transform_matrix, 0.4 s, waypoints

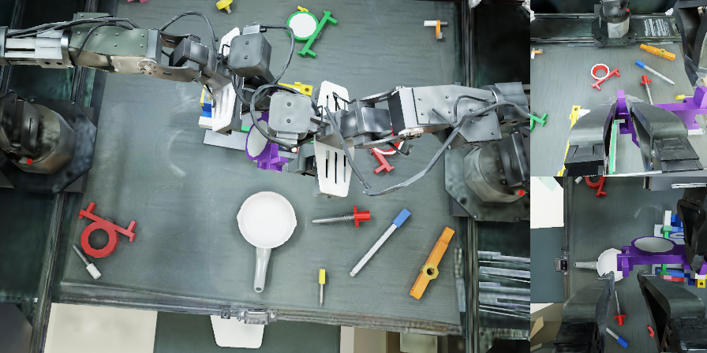R -77 -35 338, -4 58 -82, 100 0 -5, 26. L 18 -17 311, -4 -82 -58, -100 1 5, 8. Camera -272 -11 1031, 23 1 -97, 7 -100 0
right matrix: 0.024 0.999 -0.038 -0.077 0.818 0.002 0.575 -0.035 0.575 -0.045 -0.817 0.338; gripper: 0.026
left matrix: 0.038 -0.998 -0.040 0.018 -0.578 0.011 -0.816 -0.017 0.815 0.054 -0.576 0.311; gripper: 0.008

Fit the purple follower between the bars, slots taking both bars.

right matrix: 0.033 0.999 -0.036 -0.078 0.824 -0.007 0.567 -0.025 0.566 -0.049 -0.823 0.323
left matrix: 0.040 -0.998 -0.040 0.018 -0.578 0.010 -0.816 -0.017 0.815 0.056 -0.576 0.311; gripper: 0.000
